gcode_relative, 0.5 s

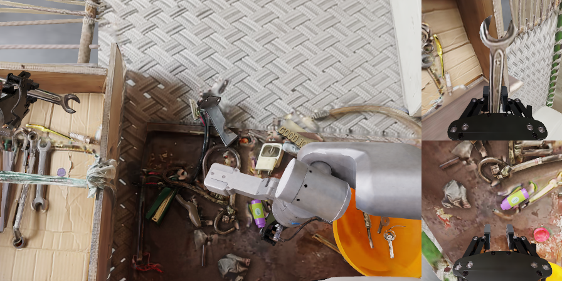R 259 -53 96, -3 12 -99, 91 -40 -8, 23. L 467 370 209, 61 -13 -78, 74 -25 62, 17. Camera 131 53 988, 31 0 -95, 1 -100 0

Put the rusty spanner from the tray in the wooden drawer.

T1 G91 G1 X-1.5 Y30.5 Z-18.8 A-2.5 B-0.8 C7.9 S24.2
T2 G91 G1 X5.0 Y13.8 Z-44.9 A0.6 B6.9 C4.7 S0.0
